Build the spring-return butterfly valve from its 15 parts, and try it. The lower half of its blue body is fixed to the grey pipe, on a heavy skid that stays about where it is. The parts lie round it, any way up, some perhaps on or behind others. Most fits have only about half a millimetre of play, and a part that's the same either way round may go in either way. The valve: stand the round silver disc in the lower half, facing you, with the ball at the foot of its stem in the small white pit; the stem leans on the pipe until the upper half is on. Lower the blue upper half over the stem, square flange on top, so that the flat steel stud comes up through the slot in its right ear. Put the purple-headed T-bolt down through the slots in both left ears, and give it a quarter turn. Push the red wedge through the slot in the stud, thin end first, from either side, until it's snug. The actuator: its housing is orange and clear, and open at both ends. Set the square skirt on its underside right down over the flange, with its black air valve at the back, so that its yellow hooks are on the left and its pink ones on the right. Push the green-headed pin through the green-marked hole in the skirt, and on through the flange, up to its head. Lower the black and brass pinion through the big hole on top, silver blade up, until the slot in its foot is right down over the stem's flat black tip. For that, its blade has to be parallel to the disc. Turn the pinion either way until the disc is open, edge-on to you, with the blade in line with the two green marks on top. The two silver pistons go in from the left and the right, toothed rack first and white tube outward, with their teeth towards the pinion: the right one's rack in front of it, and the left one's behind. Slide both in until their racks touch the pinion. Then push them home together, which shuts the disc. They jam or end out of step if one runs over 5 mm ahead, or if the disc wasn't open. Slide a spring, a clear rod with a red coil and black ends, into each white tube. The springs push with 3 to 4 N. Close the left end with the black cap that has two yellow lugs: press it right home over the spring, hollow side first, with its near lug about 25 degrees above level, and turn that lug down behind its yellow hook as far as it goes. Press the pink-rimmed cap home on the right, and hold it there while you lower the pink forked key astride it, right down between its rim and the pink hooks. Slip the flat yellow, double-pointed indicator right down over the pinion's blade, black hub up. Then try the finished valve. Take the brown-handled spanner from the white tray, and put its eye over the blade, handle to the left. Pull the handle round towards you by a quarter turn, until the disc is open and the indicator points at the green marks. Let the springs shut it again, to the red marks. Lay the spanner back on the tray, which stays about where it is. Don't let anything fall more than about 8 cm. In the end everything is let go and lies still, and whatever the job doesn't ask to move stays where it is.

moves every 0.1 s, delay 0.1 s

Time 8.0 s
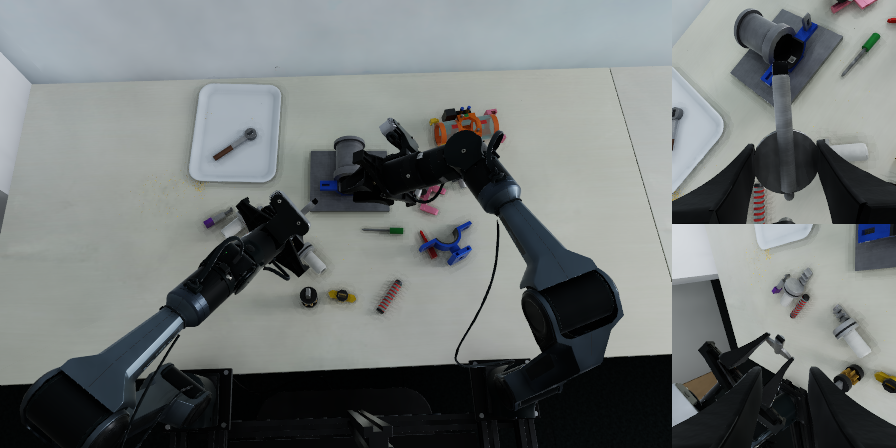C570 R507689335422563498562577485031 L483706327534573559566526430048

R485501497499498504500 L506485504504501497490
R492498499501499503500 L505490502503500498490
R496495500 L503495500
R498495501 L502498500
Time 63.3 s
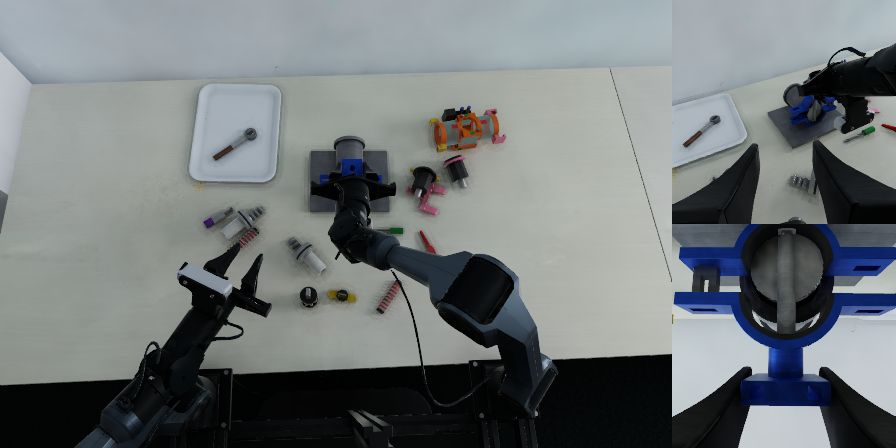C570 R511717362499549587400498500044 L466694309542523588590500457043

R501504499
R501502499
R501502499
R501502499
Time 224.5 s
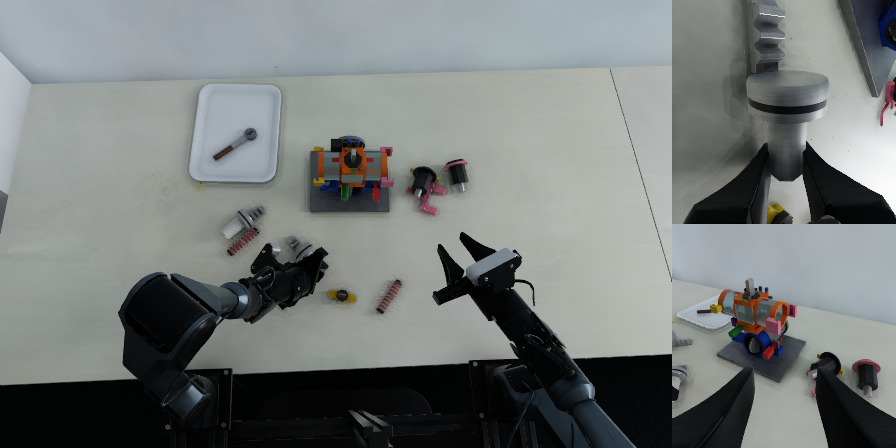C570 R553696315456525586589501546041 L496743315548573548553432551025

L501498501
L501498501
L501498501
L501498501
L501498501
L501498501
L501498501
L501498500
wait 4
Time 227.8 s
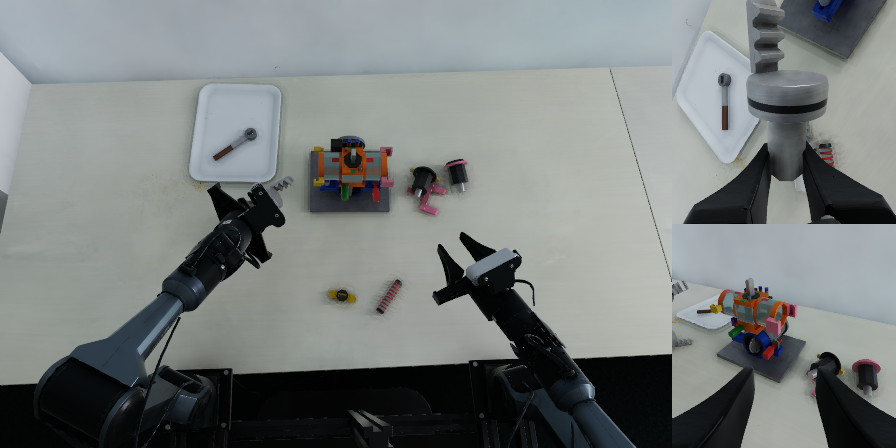C570 R553696315456525586589501546041 L463712338509576565550552431025

L501503555509522533490
L505504546507518527490
L509503539506515523490
L513502525503508514490
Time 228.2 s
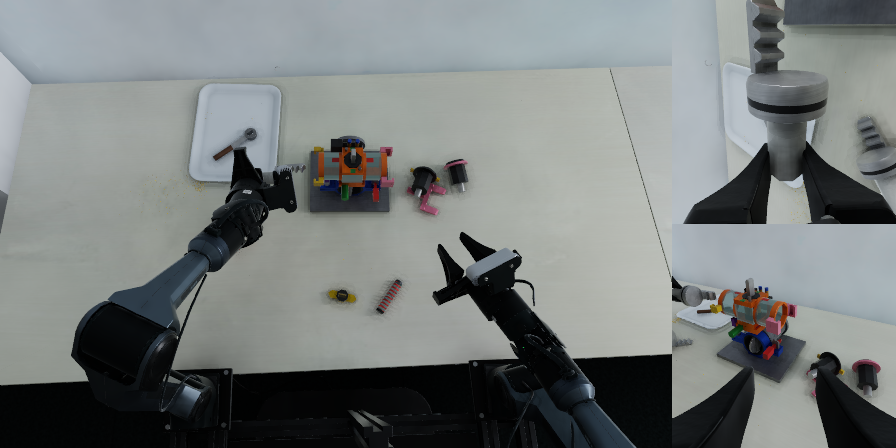C570 R553696315456525586589501546041 L464714355502572569510569428025

L516501514502503507490
L512500506
L506499504
L500499503500497501490
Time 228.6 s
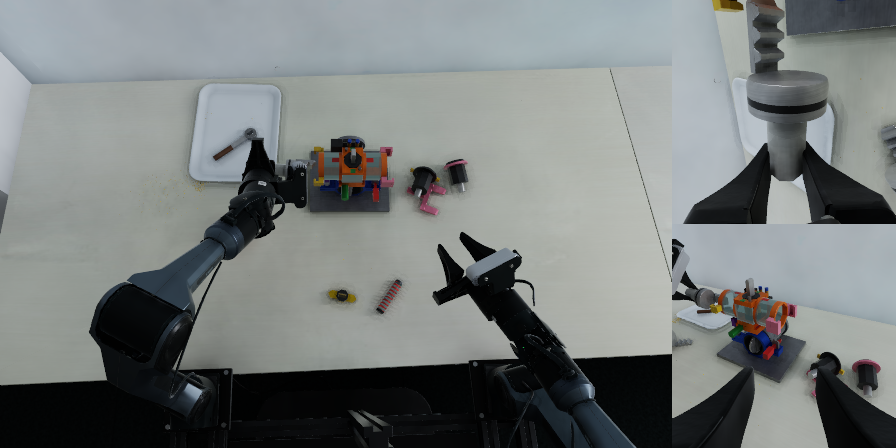C570 R553696315456525586589501546041 L469715359502571570499570429025

L499499503500497500490
L500500503
L500500502
hold
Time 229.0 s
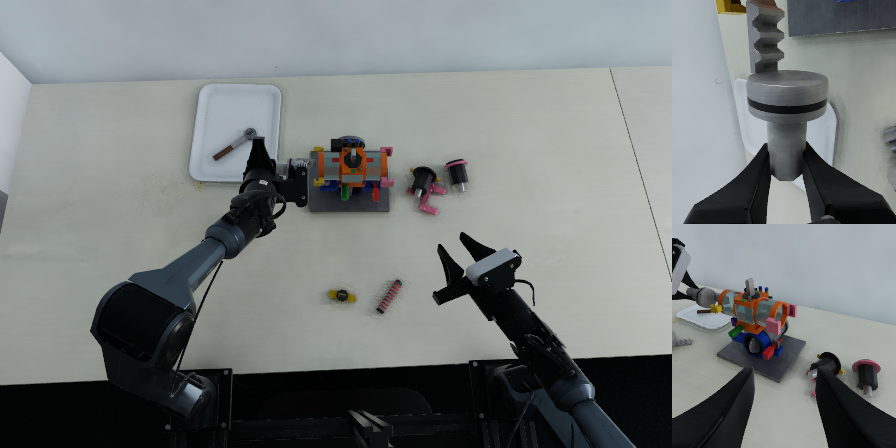C570 R553696315456525586589501546041 L469714360501571571499571429025

hold
hold
hold
hold
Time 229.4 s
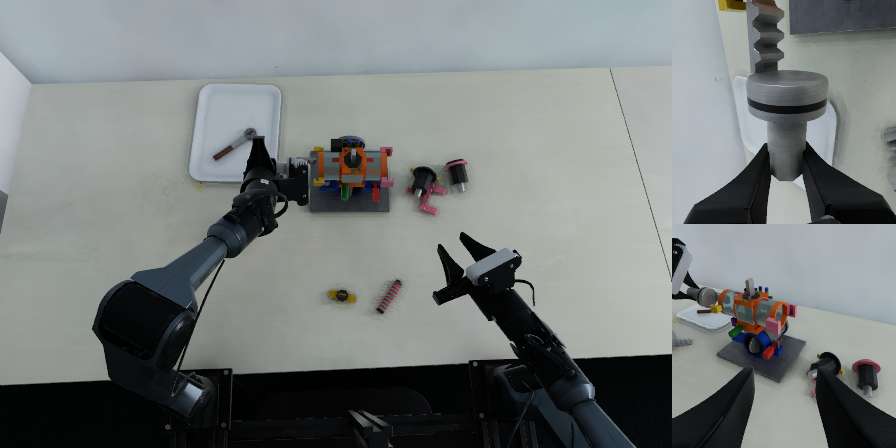C570 R553696315456525586589501546041 L469714360500571571500571429025

L503500500
L506500500500500498490
L508500500
L507500500499500498490
L508500501
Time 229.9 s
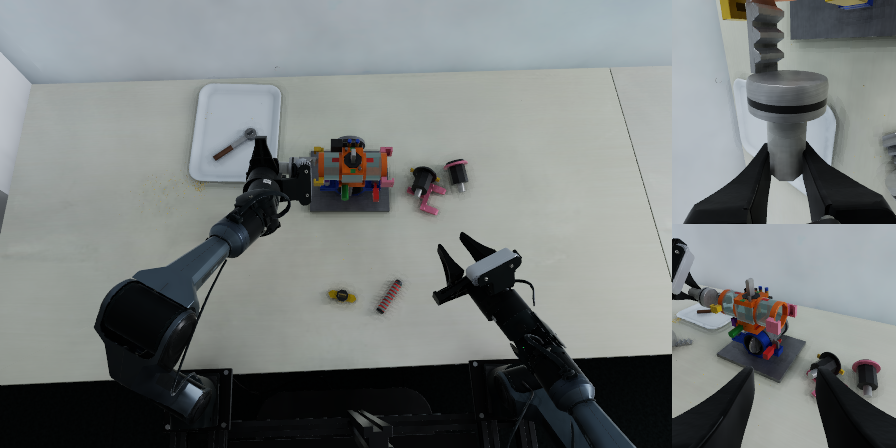C570 R553696315456525586589501546041 L471714360501571571501570429025

L508500502
L506500501
L505500501
L506500501
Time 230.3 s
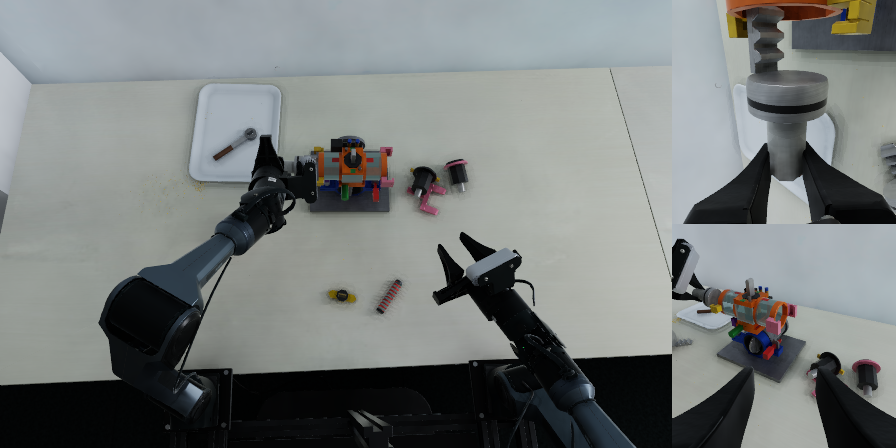C570 R553696315456525586589501546041 L473714361502571570503570429025

L506500501
L507499501
L507499501
L507499501
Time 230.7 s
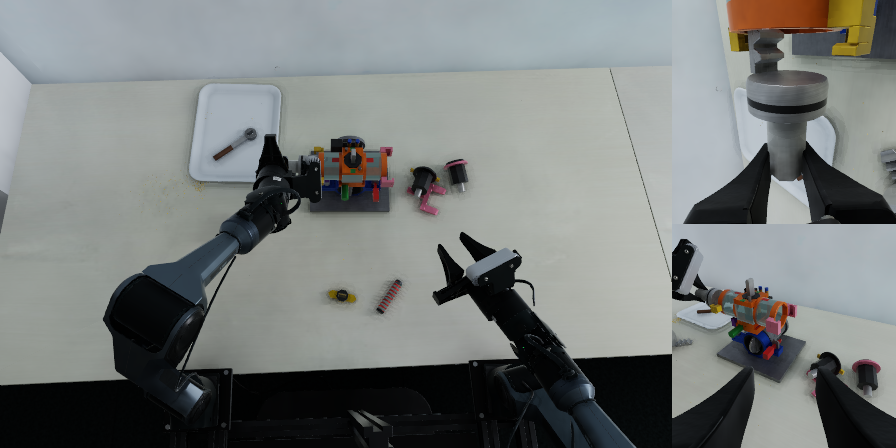C570 R553696315456525586589501546041 L475714361501571570503570429025

L508499500
L507499500
L507499500
L506500500
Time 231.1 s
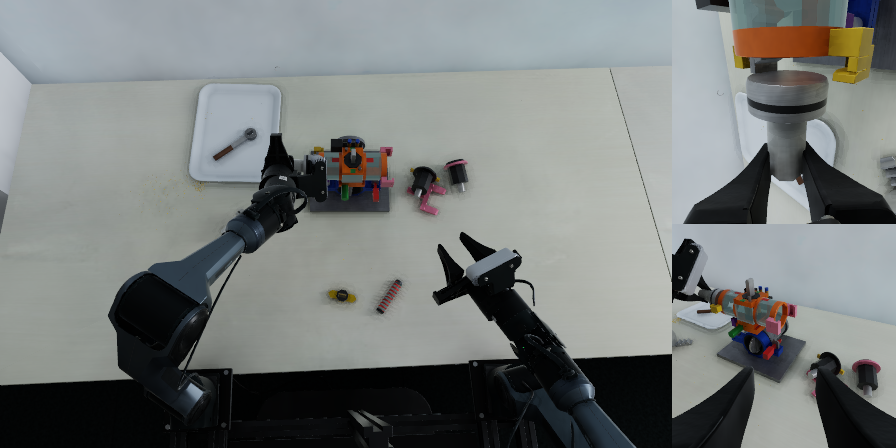C570 R553696315456525586589501546041 L478714361501571570502570429025

L506500500
L506500500500500500490
L505499500
L505499500
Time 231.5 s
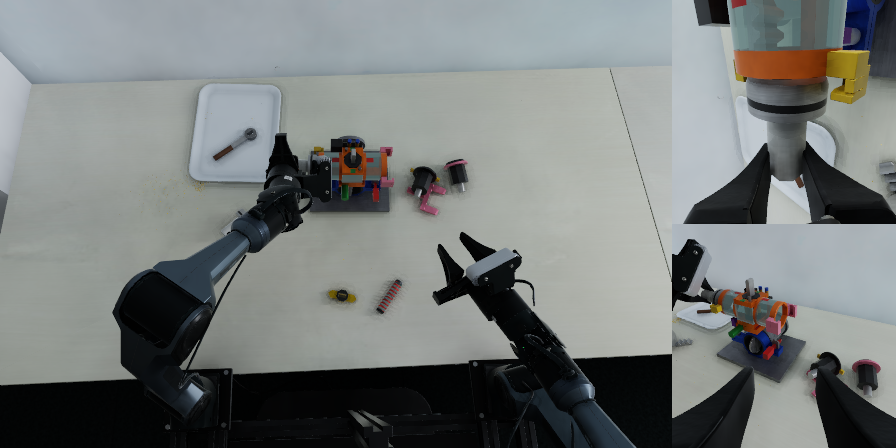C570 R553696315456525586589501546041 L480714361501572570502570428025

L505500500
L504500500
L503500500
hold
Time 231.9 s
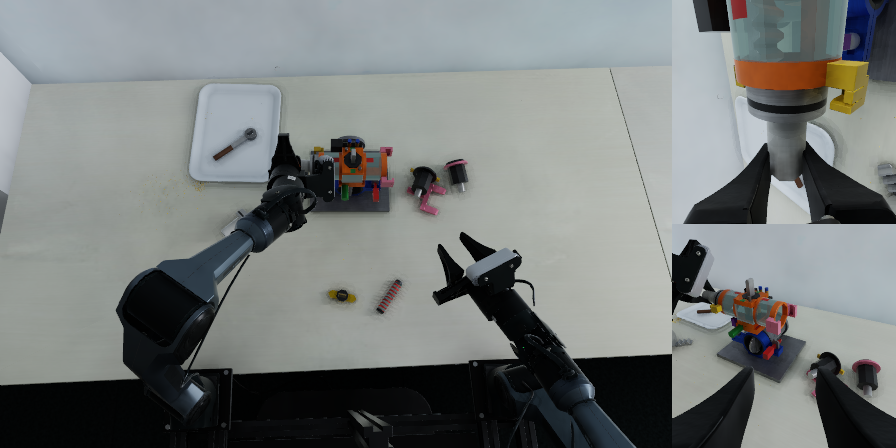C570 R553696315456525586589501546041 L481714361500572570502570428025

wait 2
L502499500
L503499500
L504499500
L505499500
L507499500
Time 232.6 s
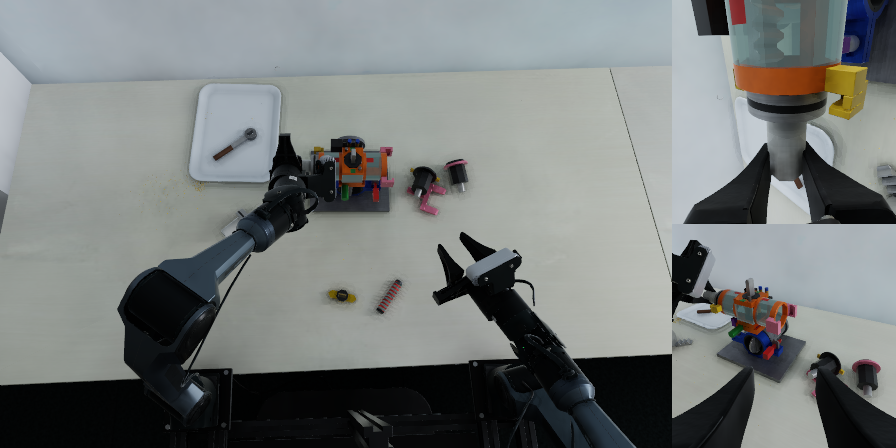C570 R553696315456525586589501546041 L481715361500572570502570428025

L509499500
L510499500
L510498500
L508499500
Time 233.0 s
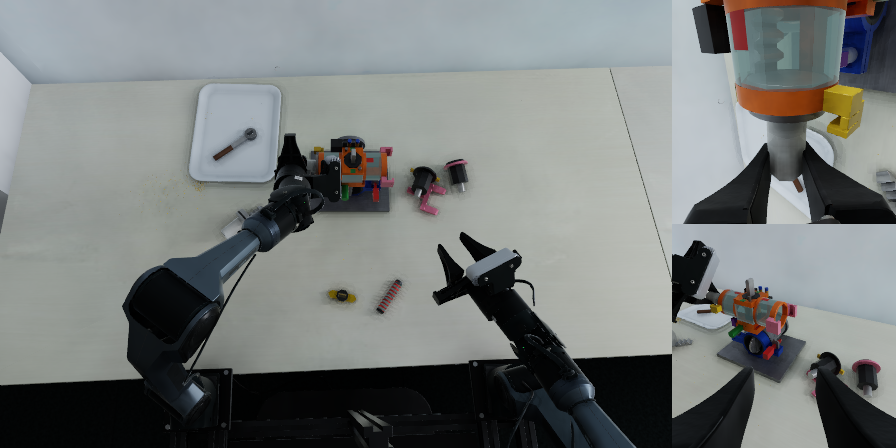C570 R553696315456525586589501546041 L484715361500572570502570428025

L506499500
L505499500
L504498500
L502498500
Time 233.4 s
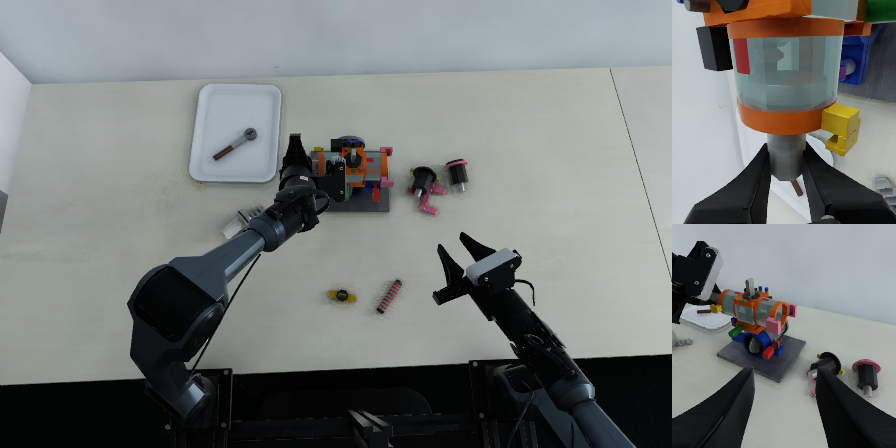C570 R553696315456525586589501546041 L486715361501572570502570428025

L501498500
L501499500
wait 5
L500499500500500500514
L500500500500500500514
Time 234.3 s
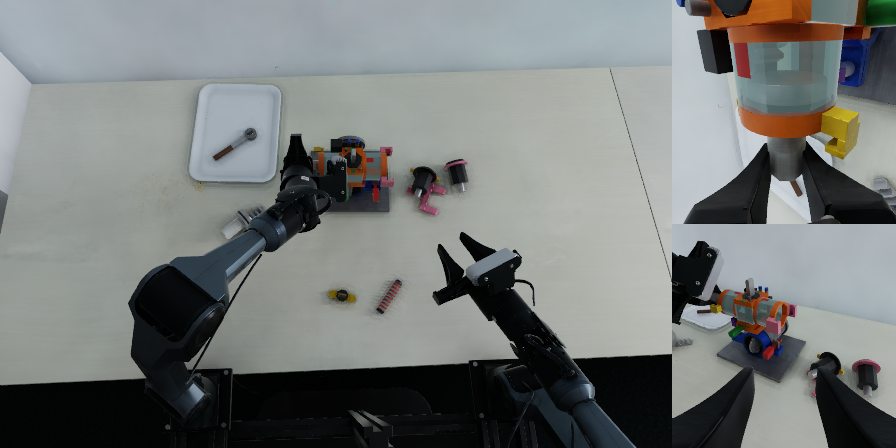C570 R553696315456525586589501546041 L486715361500572570502570428025

L500497497500500500512
L498496493
L496484481
L495474469
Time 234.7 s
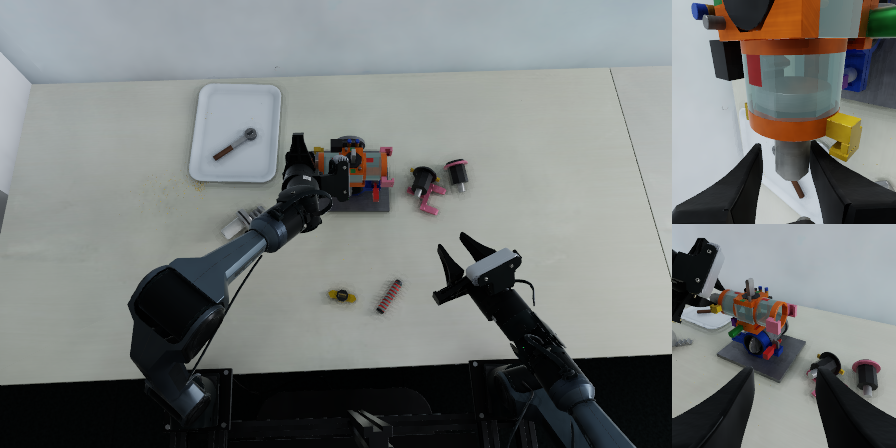C570 R553696315456525586589501546041 L488712361502571571503570429038

L493481474
L493494484498500503500
L492505493497500503500
L493508495497500503500
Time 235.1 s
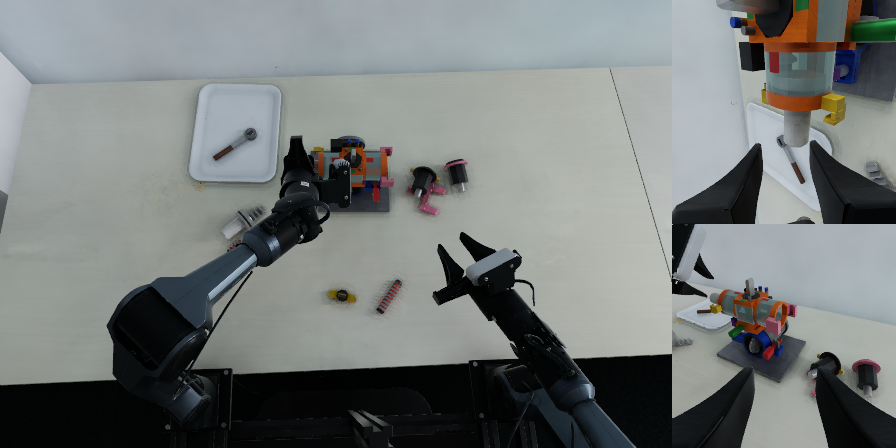C570 R553696315456525586589501546041 L488705355502570571504571430038

L494507495498500502500
L494506496
L495504497
L497501499
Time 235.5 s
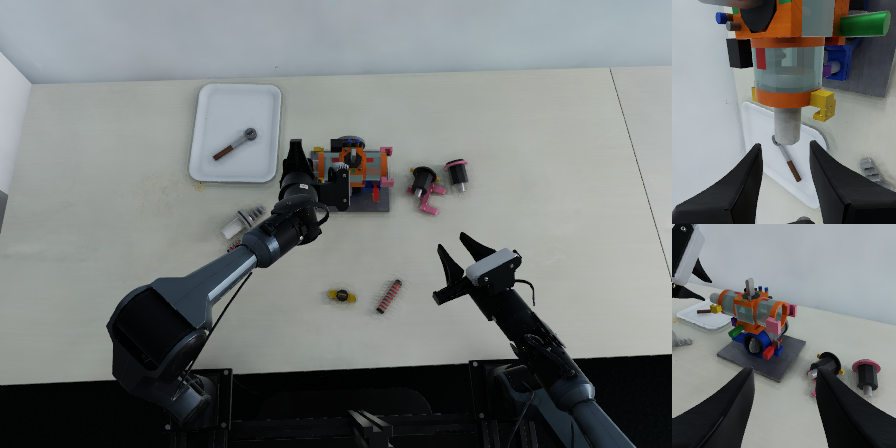C570 R553696315456525586589501546041 L487706354501571570502570429038

L498500500
hold
hold
L488501501497496500536
L477500502495492500536
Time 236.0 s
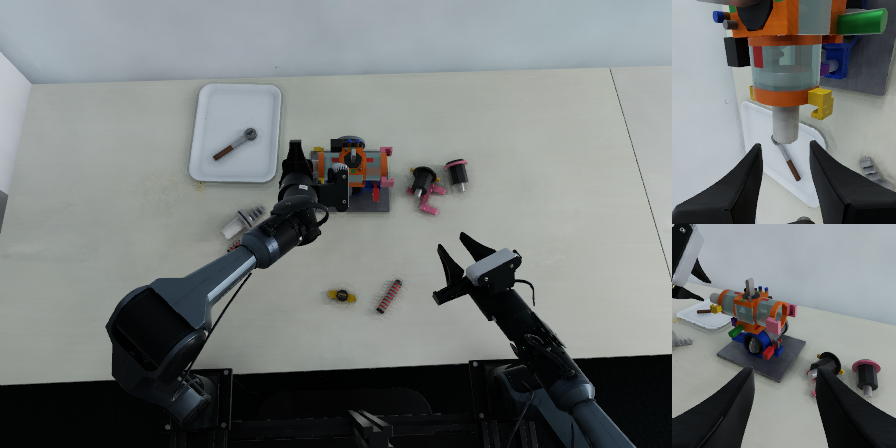C570 R553696315456525586589501546041 L487706353501572570502570428045

L463500501490487499522
L453499499487482498500
L448497490481480493500
L447497481476479489500
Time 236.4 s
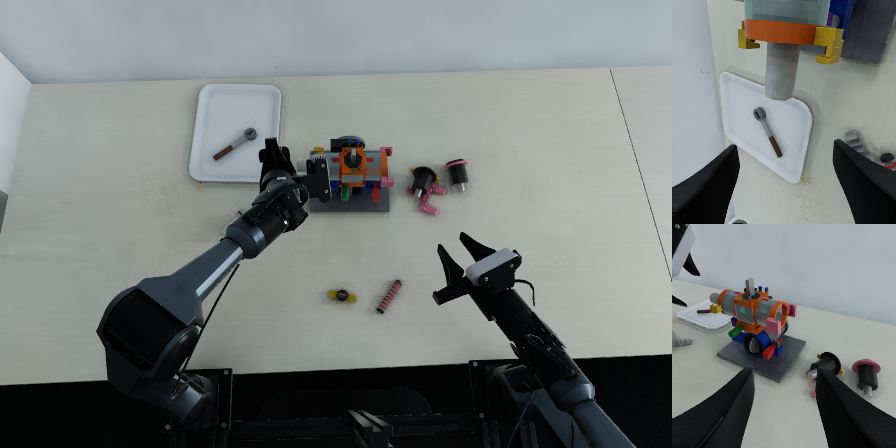C570 R553696315456525586589501546041 L474707352492580560515560422074

L458496473472483482500
L471496469471487477500
L484501473473492471500
L492506479475495468500
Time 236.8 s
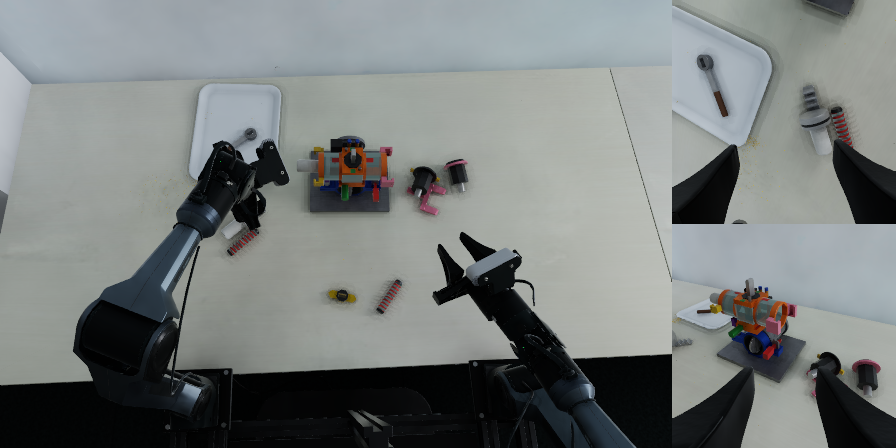C570 R553696315456525586589501546041 L459707343500595531542528414074

L491521489479494466500
L488535497481492466500
L482547503485489469500
L478552504487486472500
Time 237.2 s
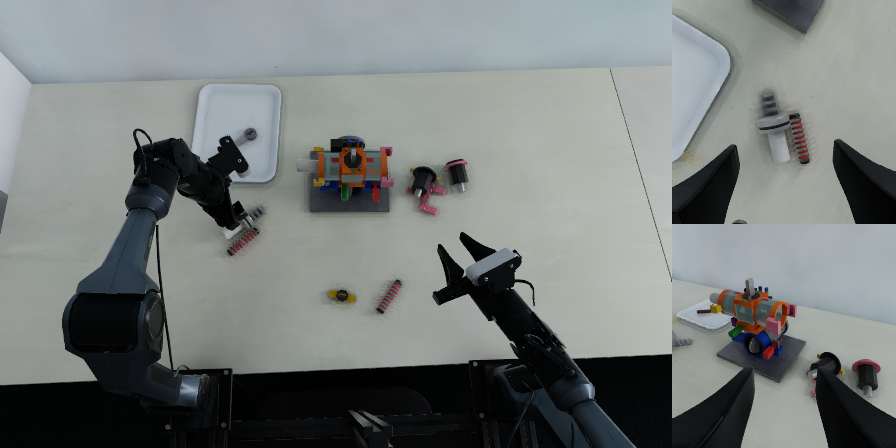C570 R553696315456525586589501546041 L454713339534593512555490417074

L479546504491486477500
L482538506495487482500
L494528506498492489500
L505522505499496494500
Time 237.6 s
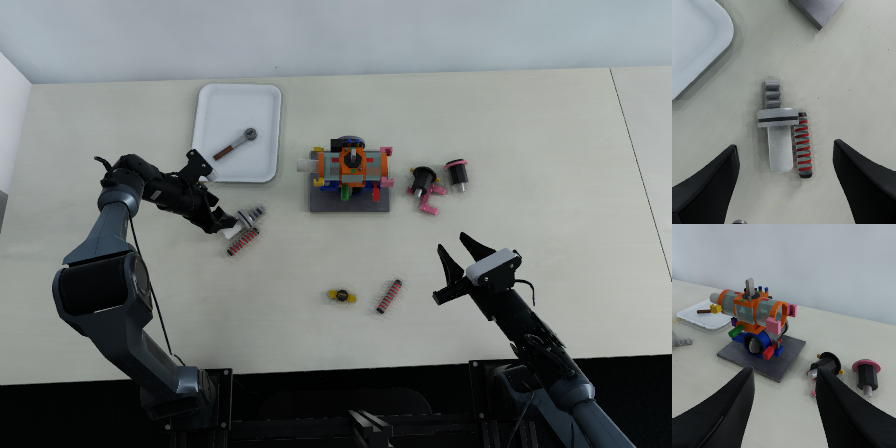C570 R553696315456525586589501546041 L446727340555583510562468428074

L508515503
L506510502
L504506501
L504505500
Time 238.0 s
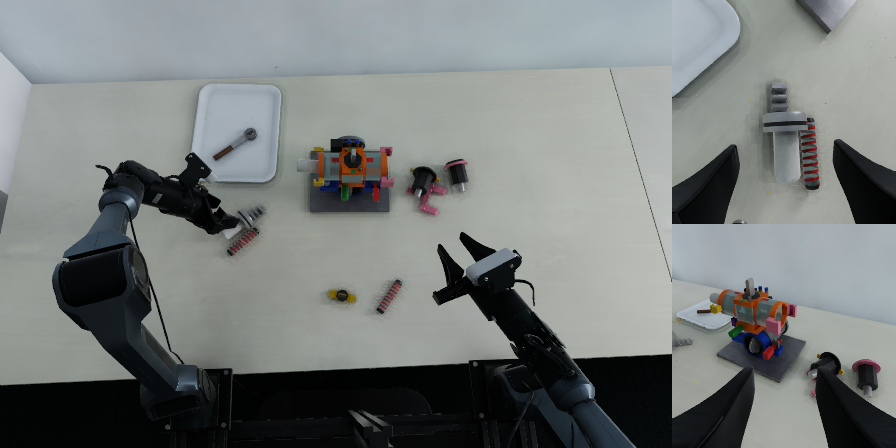C570 R553696315456525586589501546041 L447730341557581512563466430074

L504505500
L503505500
L503505500
L501503500
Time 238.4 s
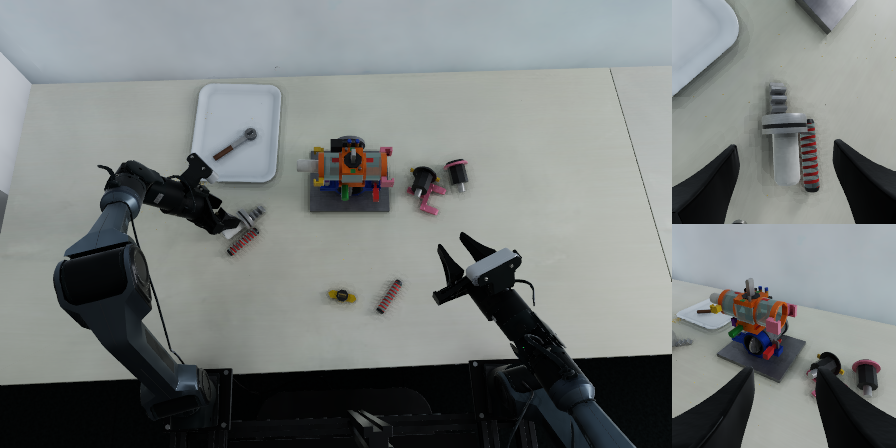C570 R553696315456525586589501546041 L447731341557581511562466430074

hold
hold
hold
L507510500504500504500
L512518500507499507500
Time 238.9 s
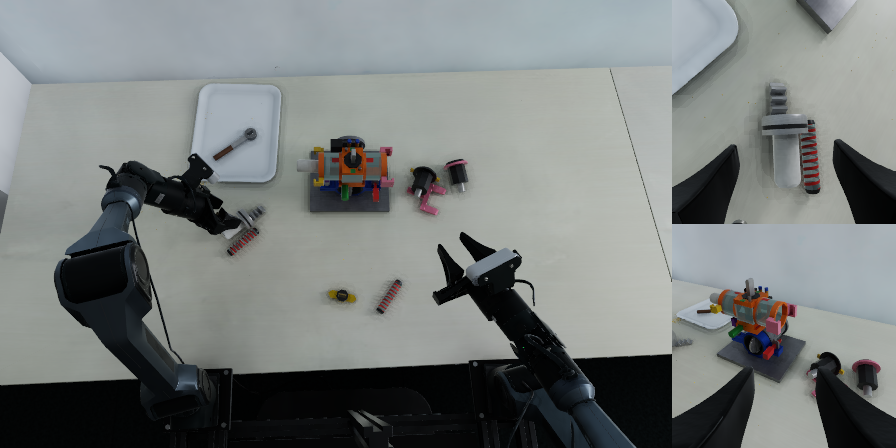C570 R553696315456525586589501546041 L448732341557581511563466430074

L513519500508499509500
L510514503507499506500
L507509506505499503500
L506506507503500501500
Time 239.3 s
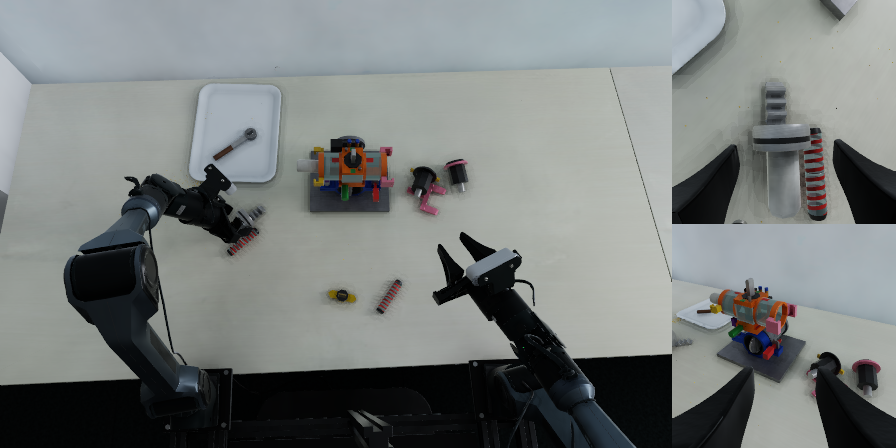C570 R553696315456525586589501546041 L452739340551585516565474429074

L505506505
L505507503
L503506503
L503506503
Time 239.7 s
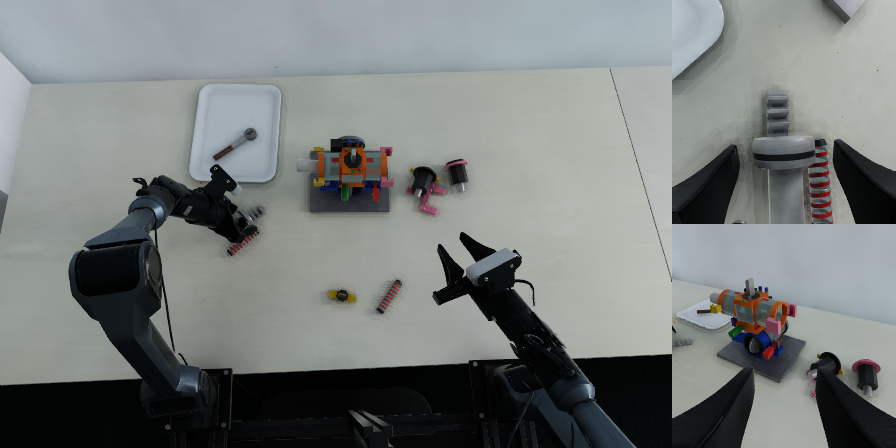C570 R553696315456525586589501546041 L454742341551585517565475428074

L504506503
L503505502
L502503501
hold
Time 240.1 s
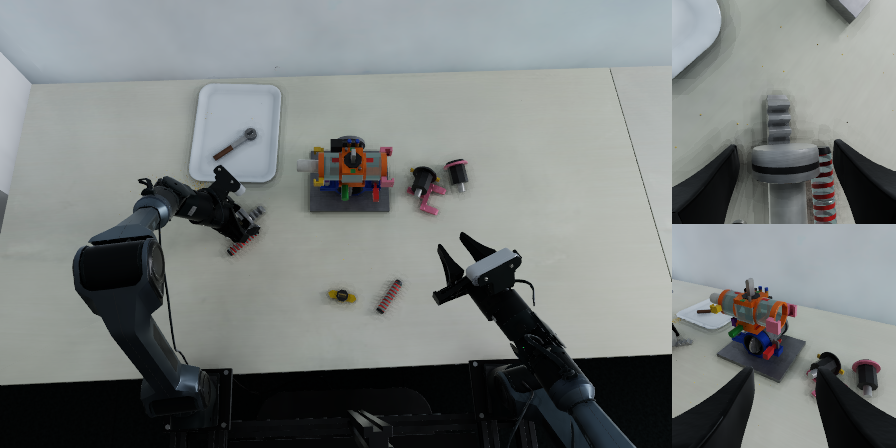C570 R553696315456525586589501546041 L455743342551585517565476428074

hold
hold
L500500500500500500460
L500500500500500500460
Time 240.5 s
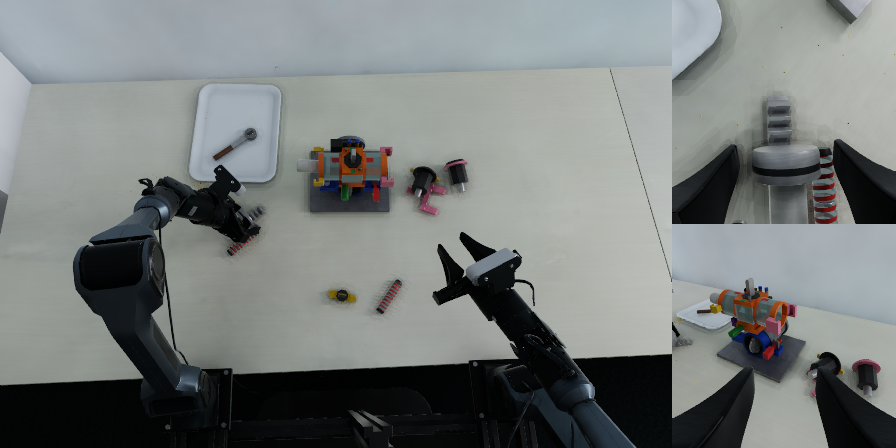C570 R553696315456525586589501546041 L455744342551585517565476428067

L500500500500500500460
L500500500500500500460
L500500500500500500460
L500500500500500500460
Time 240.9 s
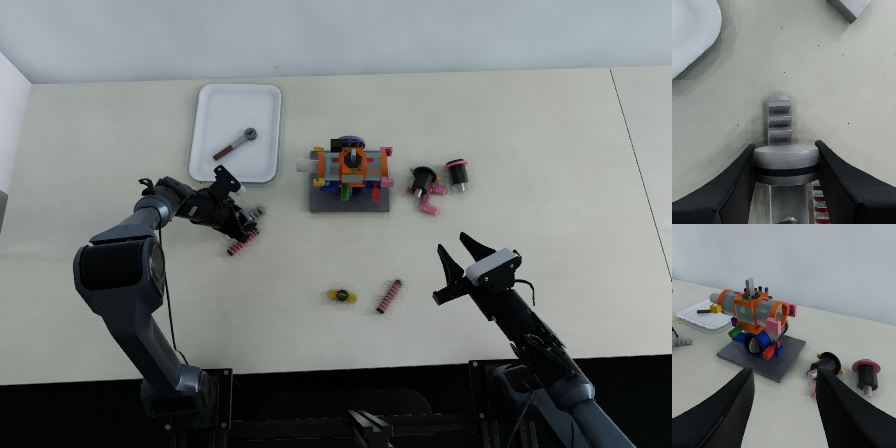C570 R553696315456525586589501546041 L455744342551585517565476428046

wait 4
R497499500502498495500 L500490500
R494499500503496490500 L500479500
R491498500505492481500 L507466498496493497490
R490498500506491476500 L514454497494488494490
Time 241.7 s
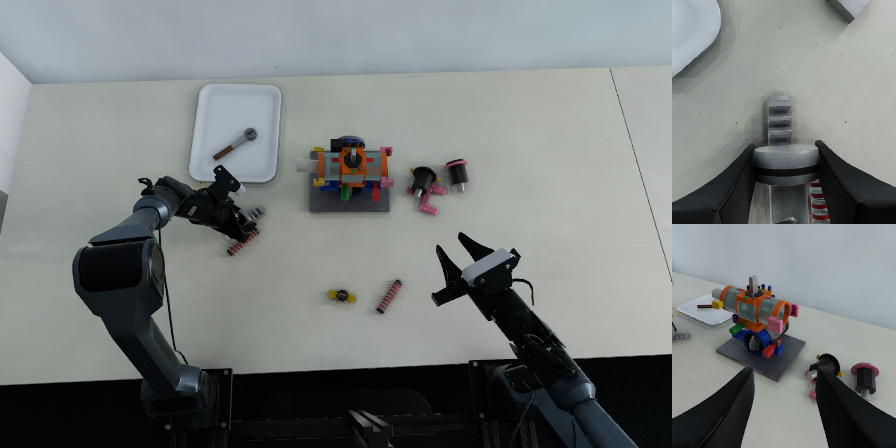C570 R552696315455526585587493548041 L455742341550585517566475429046

R488496500509488470500 L526449495489479490490
R486496499511486465500 L533448493484473487490
R486494498512485464500 L538448488480469485490
R486493497513484462500 L540447486478467483490
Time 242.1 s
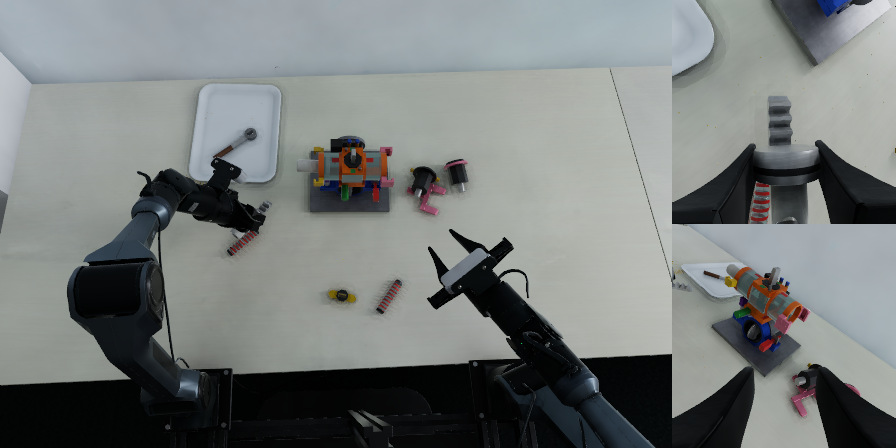C570 R548695315452533582572461558041 L463729339554582518577460451046

R488492496513484463500 L540446483476468483490
R489490496514484463500 L539448479475469482490
R491488495516484463500 L537450475473470482490
R492486495517484463500 L537450473472471482490
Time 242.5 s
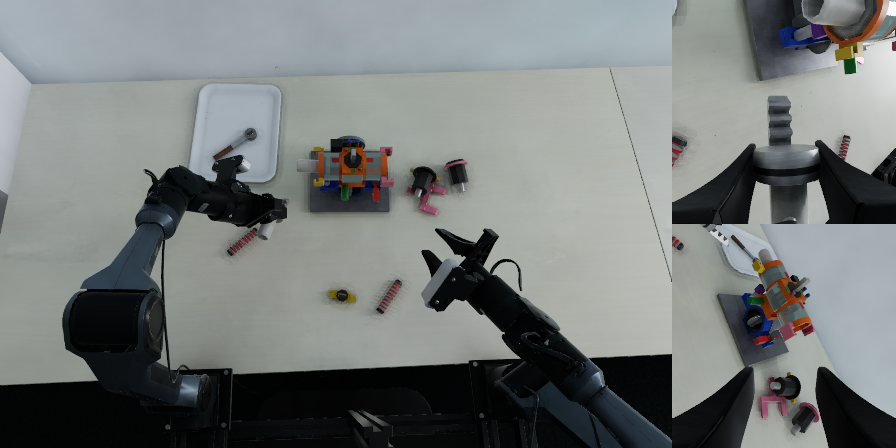C570 R544692314451539578537429560041 L476714334562576518578438493046

R494484494517484463500 L536452474470473483490
R495483494517484463500 L535454476469474483490
R496482493517483464500 L534458485469474484490
R497481492516484465500 L535461494469474484490
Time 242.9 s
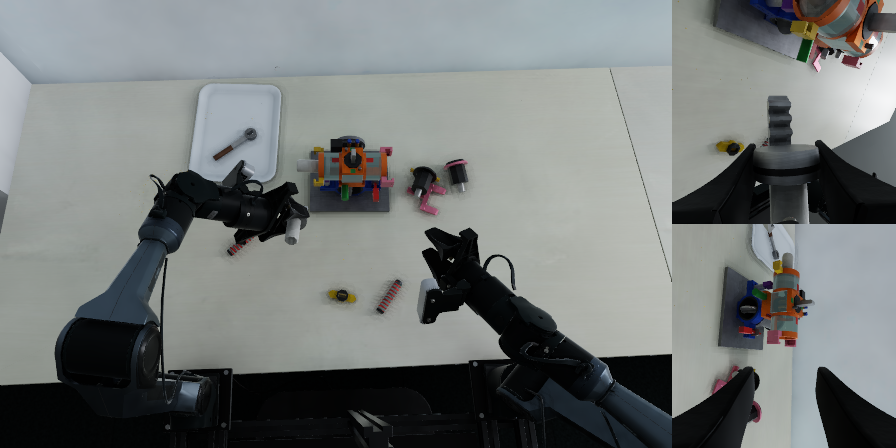C570 R541686312452543577492411545041 L488701327570570515561431538046

R498479491516484465500 L536466508470474484490
R500478490516484465500 L537469517470474484490
R502477491517484464500 L536477525471476485490
R503476492517483464500 L534483529473477487490
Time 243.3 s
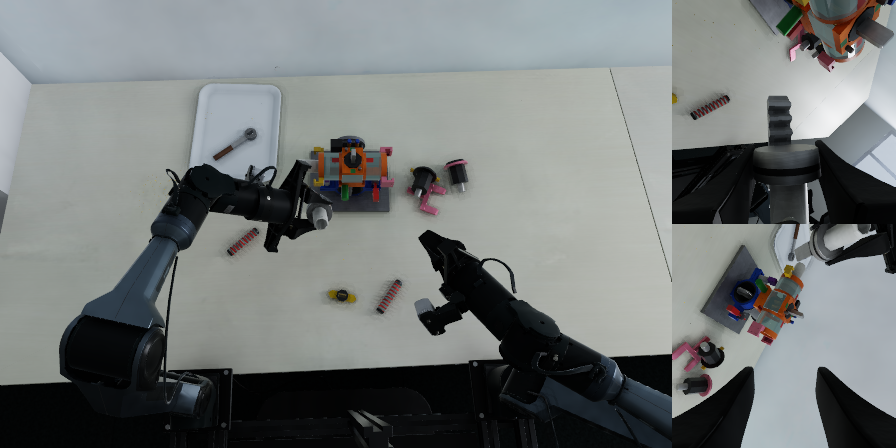C570 R540678309454546576451416521041 L499693328577562513534443575046

R500477496518484464500 L530487526477481489490
R497478499518483463500 L526488523480484490490
R488481506519484464500 L519489517486488492490
R479485513520485463500 L515489514490491494490
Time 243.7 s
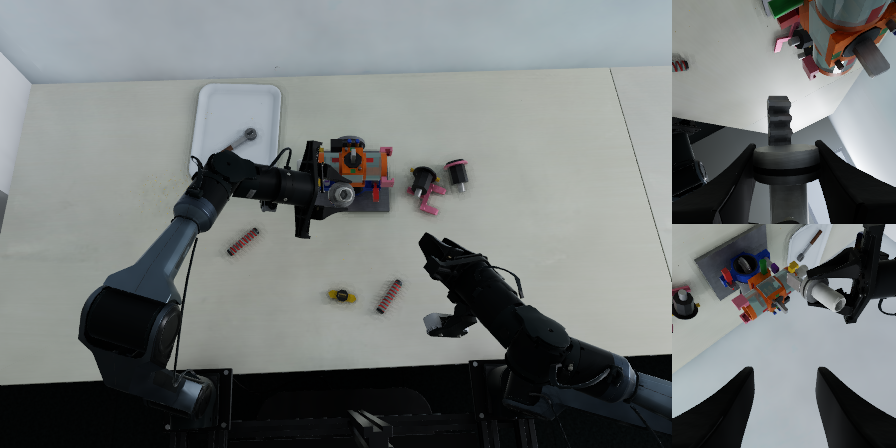C570 R540669307455546576422438492041 L508692336581557513511463592046

R469492521520485463500 L509489510495494496490
R462496526520485464500 L505490507498497497490
R458502527519485466500 L502490505
R456505527518485469500 L502490504
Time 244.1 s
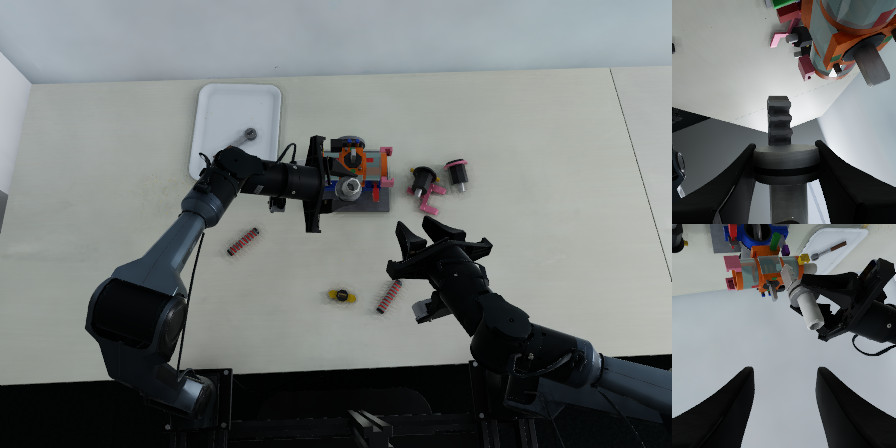C570 R530666313460545580408477468041 L511692338582556514504470595046

R462510527513488477500 L502490504
R469512527509491484500 L502490504
R479511523505495491500 L501492503
R485510520503497496500 L501495501
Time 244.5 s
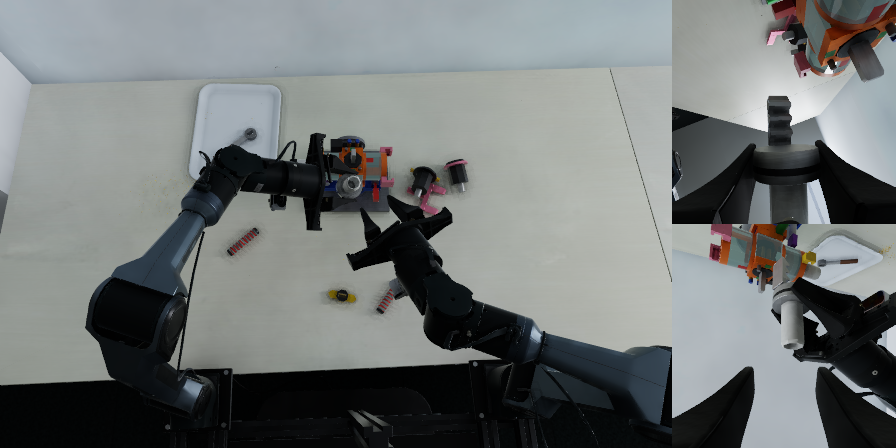C570 R518670322461544581411505455041 L511691338582555515504469595046

R491506512 L500497500
R495503506 L500498500
R497501503
R498501502
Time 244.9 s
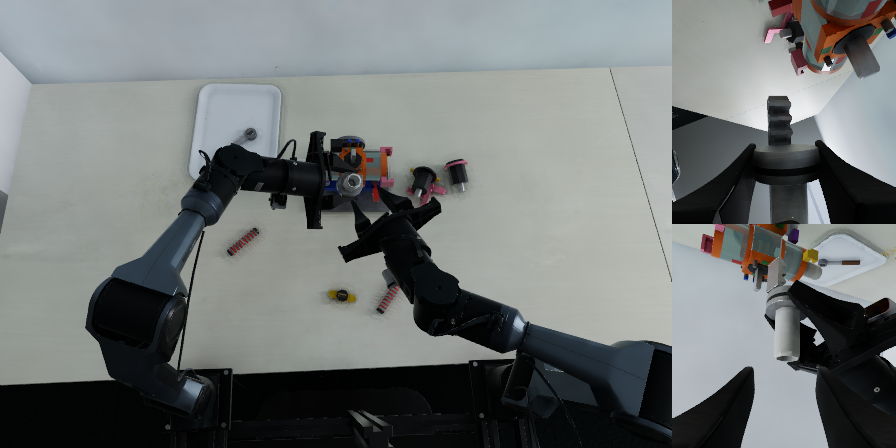C570 R515672325461543581412508453041 L511690339583554515503469595046

R498502502
R498502502
R498501501
hold
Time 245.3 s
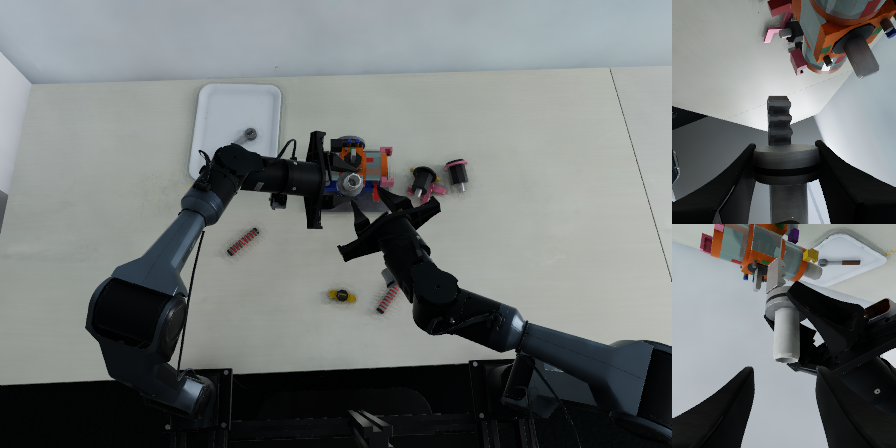C570 R515672326461543581412508453041 L511690339583554515503469595046

hold
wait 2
R495504509500500498500
R491508516499499497500
R491509518
